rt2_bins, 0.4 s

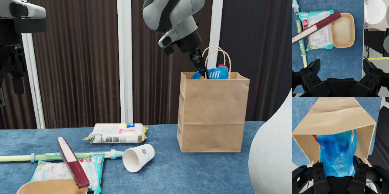R 632 -254 263, -2 -49 -87, 99 -13 6, 53. L 325 244 296, -3 -1 -100, -100 -1 3, 85. Camera -186 -27 462, 95 -3 -32, -3 -100 0

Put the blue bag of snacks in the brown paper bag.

0 128 128 127 128 128 128 77 128 128 128 128 128 128 0
